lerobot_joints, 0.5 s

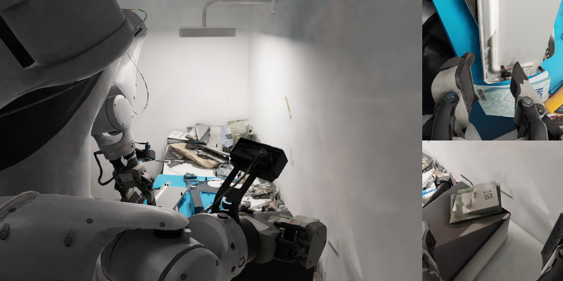R joints -143 -85 127 -131 -65 -38 -1, 254 -343 193, 94 25 -25, 26 -97 -1, 121. L joints 2 -68 45 -128 -115 4 64, 192 76 41, 26 -12 -96, 66 -70 27, 36. Camera -85 -668 483, 51 80 -33, 84 -54 0
{"right_j1.pos": -143.1, "right_j2.pos": -85.2, "right_j3.pos": 126.9, "right_j4.pos": -130.9, "right_j5.pos": -64.6, "right_j6.pos": -37.8, "right_j7.pos": -0.8, "right_grip.pos": 100, "left_j1.pos": 2.3, "left_j2.pos": -68.5, "left_j3.pos": 44.7, "left_j4.pos": -128.3, "left_j5.pos": -114.6, "left_j6.pos": 4.3, "left_j7.pos": 64.2, "left_grip.pos": 30}

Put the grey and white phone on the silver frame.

{"right_j1.pos": -143.1, "right_j2.pos": -85.2, "right_j3.pos": 126.9, "right_j4.pos": -130.9, "right_j5.pos": -64.6, "right_j6.pos": -37.8, "right_j7.pos": -0.8, "right_grip.pos": 100, "left_j1.pos": -0.5, "left_j2.pos": -67.1, "left_j3.pos": 43.2, "left_j4.pos": -132.0, "left_j5.pos": -117.0, "left_j6.pos": 5.2, "left_j7.pos": 65.9, "left_grip.pos": 34}
